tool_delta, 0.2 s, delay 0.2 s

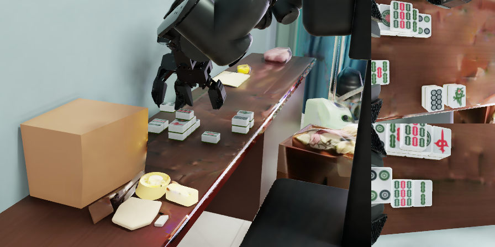R -54 418 1284, -18 88 -44, -93 0 36, 45. L 48 373 1147, 19 88 43, 92 0 -40, 62. Camera 478, 0 35 94, 100 0 0

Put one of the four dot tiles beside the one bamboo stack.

R481468484499500501488 L500500500500500500501
